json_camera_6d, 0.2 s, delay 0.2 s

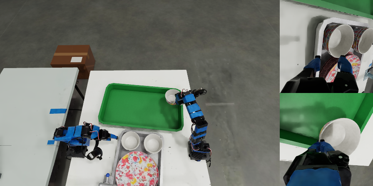R 221 44 918, -8 31 95, -28 -92 27, 2. L -151 238 797, 56 43 71, 83 -31 -47, 39. Camera 934, -1 -53 -85
{"right": {"position": [0.221, 0.044, 0.918], "rotation": [-0.956, 0.246, -0.157, -0.282, -0.920, 0.274], "gripper": 0.002}, "left": {"position": [-0.151, 0.238, 0.797], "rotation": [-0.019, -0.845, 0.534, 0.828, -0.312, -0.465], "gripper": 0.039}}

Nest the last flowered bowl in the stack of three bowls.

{"right": {"position": [0.216, 0.048, 0.910], "rotation": [-0.956, 0.246, -0.157, -0.282, -0.920, 0.271], "gripper": 0.000}, "left": {"position": [-0.151, 0.238, 0.797], "rotation": [-0.019, -0.845, 0.534, 0.827, -0.313, -0.467], "gripper": 0.040}}
